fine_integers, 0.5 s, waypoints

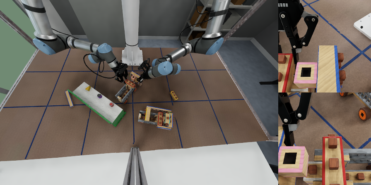R 440 -64 149, 31 40 -86, 79 -61 1, 32. L 422 58 176, -35 -45 -82, -79 61 0, 44. Camera 857 1 809, -41 7 -91, 6 100 5
43970,-6409,14923,-25411,-12529,-6884,3162,42210,5769,17623,11357,-23053,3543,4390

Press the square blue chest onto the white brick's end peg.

43980,-6421,14922,-25408,-12530,-6886,43,42622,5397,17823,11322,-23022,3610,428
